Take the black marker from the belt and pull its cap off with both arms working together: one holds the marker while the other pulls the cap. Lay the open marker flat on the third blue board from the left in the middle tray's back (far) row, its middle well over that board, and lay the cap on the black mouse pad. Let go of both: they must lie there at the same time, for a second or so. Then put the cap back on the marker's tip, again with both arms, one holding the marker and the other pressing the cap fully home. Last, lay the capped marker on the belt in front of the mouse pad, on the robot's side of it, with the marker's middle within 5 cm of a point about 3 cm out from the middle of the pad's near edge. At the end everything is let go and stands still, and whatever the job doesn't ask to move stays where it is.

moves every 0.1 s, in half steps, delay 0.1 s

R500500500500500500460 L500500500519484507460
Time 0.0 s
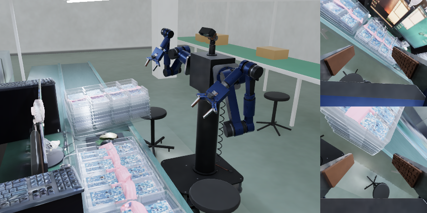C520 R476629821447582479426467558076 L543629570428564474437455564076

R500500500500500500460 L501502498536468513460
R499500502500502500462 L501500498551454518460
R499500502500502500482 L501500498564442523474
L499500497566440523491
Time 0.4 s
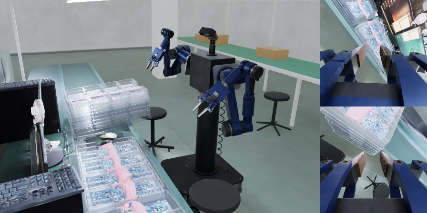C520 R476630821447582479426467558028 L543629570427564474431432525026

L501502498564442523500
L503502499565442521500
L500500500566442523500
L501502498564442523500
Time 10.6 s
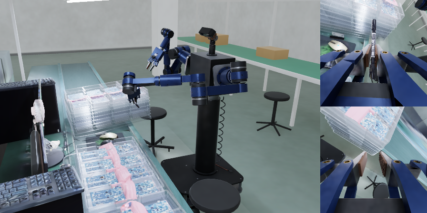C520 R476629821447582480426466558027 L460649672500568573586463534008

R468480529510512508500
R458470536515516512500
R451460542519518513500
R442450543522518516500
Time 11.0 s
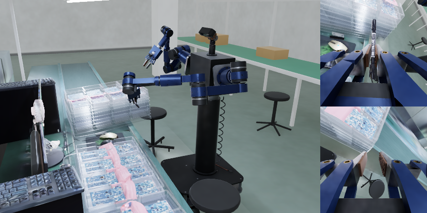C520 R466622829438579496437454563027 L460649672500568573586463534008

R433440544525518519500
R429428538529516521500
R424418528532514524500
R417408513532510528500
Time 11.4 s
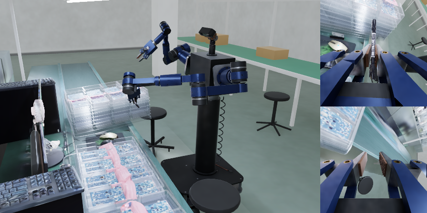C520 R453609836428568516453436560027 L460649672500568573586463534008

R414404491534504529500
R412402467538498530500
R410406436540490531500
R410416402540484531500
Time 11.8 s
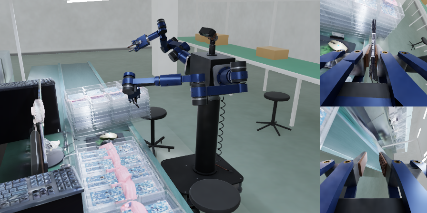C520 R433587833415542532472413541027 L460649672500568573586463534008

R417434371537476528500
R422456337538468524500
R436484310537464522500
R454514290532458518500
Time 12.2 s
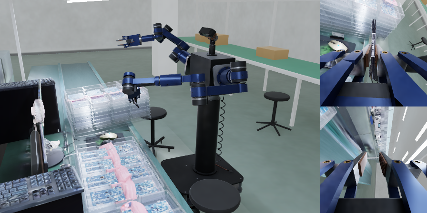C520 R415573803404514522488401511027 L460649672500568573586463534008

R474546270529452513500
R500576268526450509500
R526600265524446504500
R554622271520446498500
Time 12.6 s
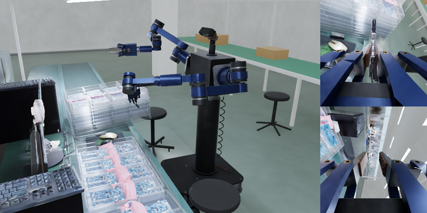C520 R411584753401503487499401488027 L460649672500568573586463534008

R581636289517448495500
R606644302513448492500
R626642324510450489500
R636634351508452488500
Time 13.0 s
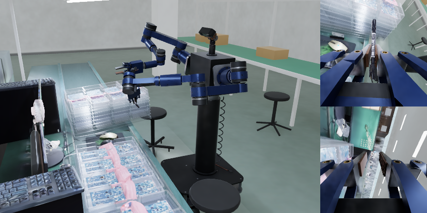C520 R433615703416510446503403477027 L460649672500568573586463534008

R640622374505456485500
R642608393503462484500
R631588417500468487500
R619570434500472487500
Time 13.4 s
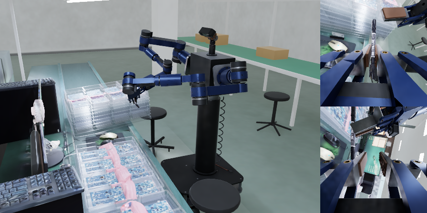C520 R458636682435518427501403475027 L460649672500568573586463534008

R595554455501478490500
R570536472500484494500
R540522484499492496500
R515508495
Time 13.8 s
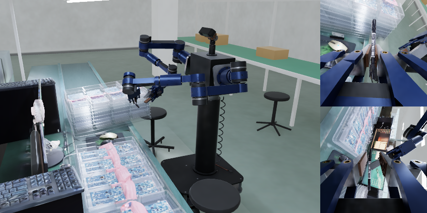C520 R476646672448522418498403475027 L460649672500568573586463534008

hold
hold
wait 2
R483506481
R451524442
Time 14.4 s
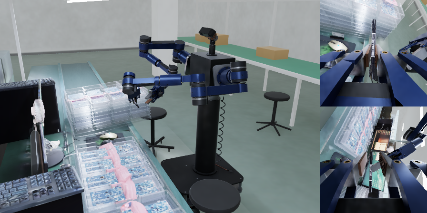C520 R477647671448523417498403475027 L460649672500568573586463534008

R424536420
R437532439
R470514477
R495502496
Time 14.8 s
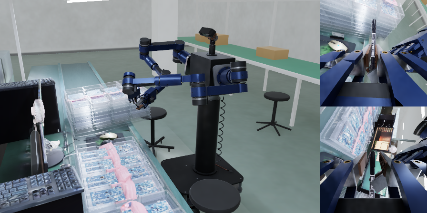C520 R464653659447522418498403475027 L460649672500568573586463534008

hold
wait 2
R503500503
R507500505
R506500502500500500473
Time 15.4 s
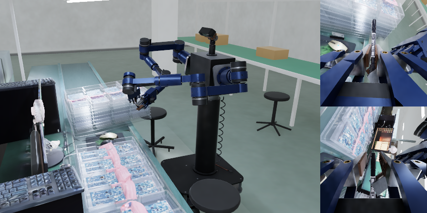C520 R465653659448523418498403475027 L460649672500568573586463534008

R502500501500500500473
R500500500500500500485
R500500500500500500492
R500500500500500500492
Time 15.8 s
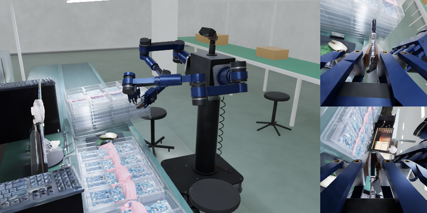C520 R465653659448522418498403475010 L460649672500568573586463534008

R500500500500500500491
R501500496
R503502491
R506502489
R508502490
R506502489
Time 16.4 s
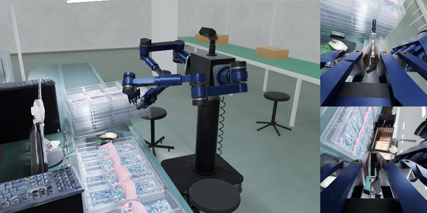C520 R465654658447523418497403475010 L460650671500569573586463534008

R507502487
R507502487
R508502488
R508502490
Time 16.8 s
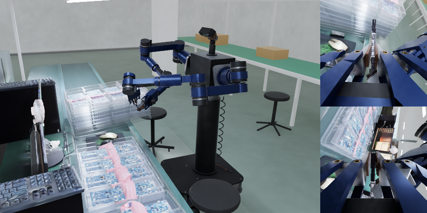C520 R466654655447523418497403475010 L460650671501569573586463535008

R505502491
R503502492
R505502493
R505502493
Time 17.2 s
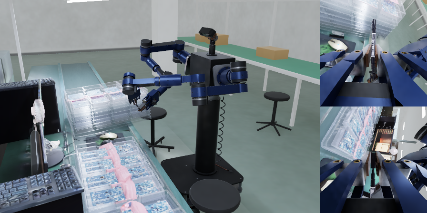C520 R468655653448523418497403475010 L460650671501569573586463534008

R504502495
R504500495
R502500494
R502500494
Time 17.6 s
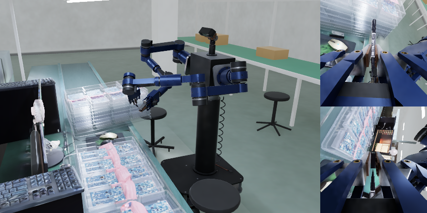C520 R469655652448523418497403475010 L460650671501569573586463534008

R501502496
R503502497
R501500496
R502500494
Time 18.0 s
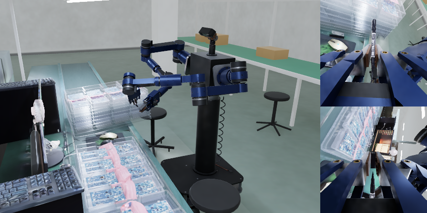C520 R469655651448523418497403475010 L460650671501569573586463534008

R501502496
R503502497
R503500497
R502500494
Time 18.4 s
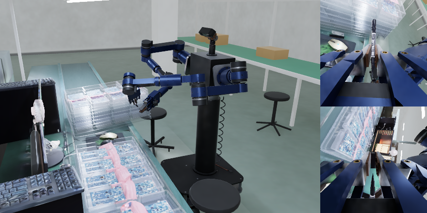C520 R470655650448523418497403475010 L460650671501569573586463534008

R501500496
hold
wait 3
L491510488497494501492
L465536456490480499492
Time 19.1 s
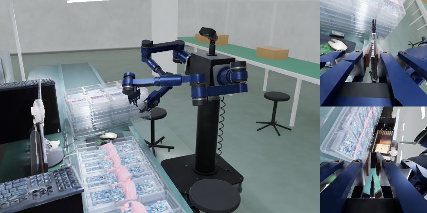C520 R470655650448523418497403475010 L459650671500569573586463535008

L434564411480464495492
L410588366472450496492
L402598327469440497492
L405598296468434501492
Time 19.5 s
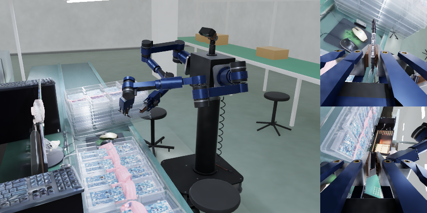C520 R470655650448523418497403475010 L441668644478581554565471570008

L416588277467434503492
L433574270468438506492
L451554281471442509492
L471538313478452509492
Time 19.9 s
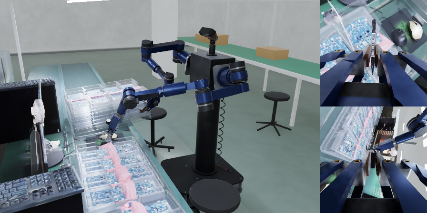C520 R470655650448523418497403475010 L425682601458588521528491595008

L483522356482466508492
L493512417490482505492
L498504470497494501492
L499502496
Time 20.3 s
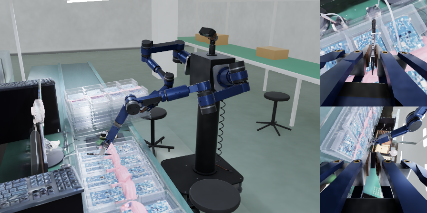C520 R470655650448523418497403475010 L422687575451587501507503600008

hold
hold
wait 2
L501526504
L502578511504500499492
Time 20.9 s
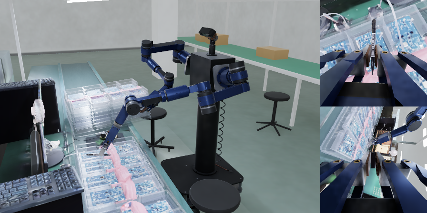C520 R470655650448523418497403475010 L422688574450587500506503600008

L504590514507500498492
L506548508
L503510503
hold
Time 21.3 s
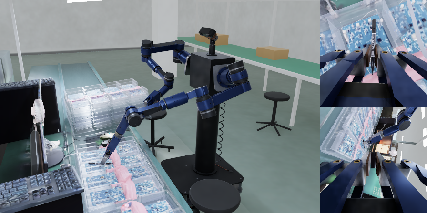C520 R470655650448523418497403475010 L423701576451587503506500600008

hold
hold
L498502499
L498504499
L500504500
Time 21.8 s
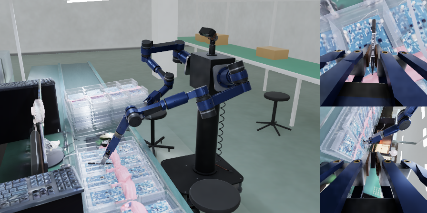C520 R470655650448523418497403475010 L422701575451587503506500600008

L499504502
L500504500
L500506500
L500506500
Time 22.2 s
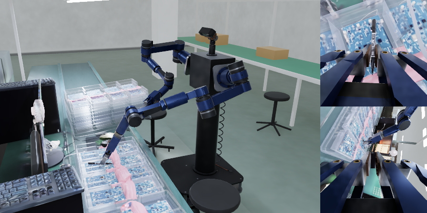C520 R470655650448523418497403475010 L422701575451587503506500600008

L499506502
L499504502
L500504500
L500500500
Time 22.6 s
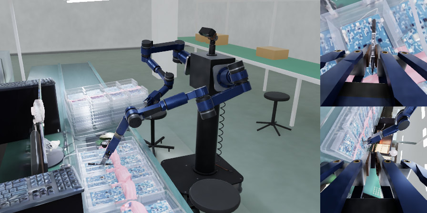C520 R470655650448523418497403475010 L422702576451587503506500600008

L500500500
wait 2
L500502500500500500520
L500500500500500500520
L500502500500500500517
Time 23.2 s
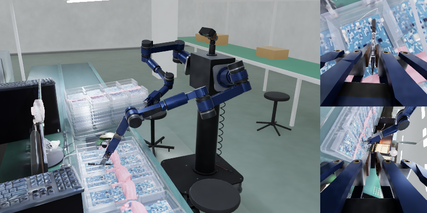C520 R470655650448523418497403475010 L422702575451587503506500600017

hold
hold
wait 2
L500478500
L500456500
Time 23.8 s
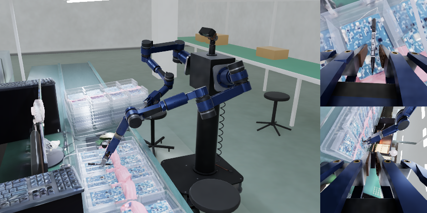C520 R470655650448523418497403475010 L422702576451587503506500600026

L500468500
L499490497
hold
hold
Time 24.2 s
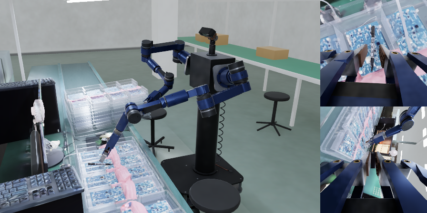C520 R470655650448523418497403475010 L422696576451587503506500600026

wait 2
R496506501501502498491
R483520505503504492491
R471540509505510485491
R459558515508516477491
R450572521508518471491
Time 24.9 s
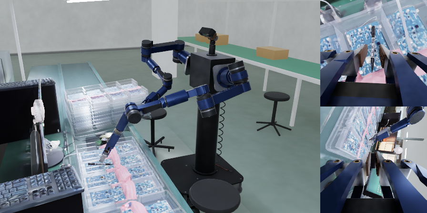C520 R464664652445532423485405471010 L422696576451587503506500600026

R448582528508522467491
R446590534507528462491
R447592536505532457491
R452592538504534453491
